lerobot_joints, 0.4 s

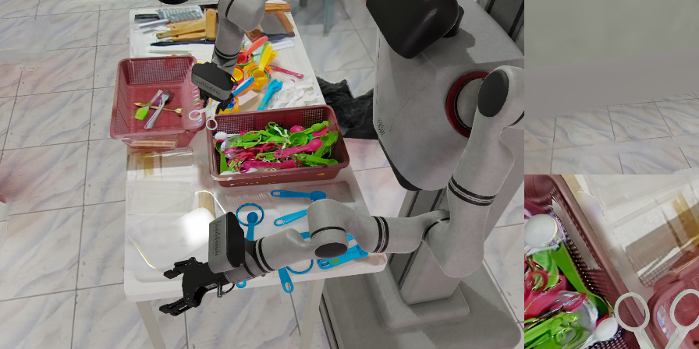R joints 51 79 -125 -86 -126 -92 173, 394 -292 137, 19 -22 -96, 81 -51 28, 30. L joints -15 -121 83 90 161 46 -173, 529 230 151, 82 -13 -56, -15 -99 0, 63. Camera 446 683 963, -12 -65 -75, -98 18 1
{"right_j1.pos": 51.3, "right_j2.pos": 79.4, "right_j3.pos": -125.2, "right_j4.pos": -86.1, "right_j5.pos": -125.5, "right_j6.pos": -91.9, "right_j7.pos": 173.5, "right_grip.pos": 47, "left_j1.pos": -15.2, "left_j2.pos": -121.4, "left_j3.pos": 82.6, "left_j4.pos": 89.6, "left_j5.pos": 160.8, "left_j6.pos": 45.8, "left_j7.pos": -173.4, "left_grip.pos": 100}

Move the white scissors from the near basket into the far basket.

{"right_j1.pos": 48.7, "right_j2.pos": 76.6, "right_j3.pos": -124.8, "right_j4.pos": -80.8, "right_j5.pos": -127.8, "right_j6.pos": -83.1, "right_j7.pos": 165.1, "right_grip.pos": 0, "left_j1.pos": -15.2, "left_j2.pos": -121.4, "left_j3.pos": 82.6, "left_j4.pos": 89.6, "left_j5.pos": 160.8, "left_j6.pos": 45.8, "left_j7.pos": -173.4, "left_grip.pos": 100}
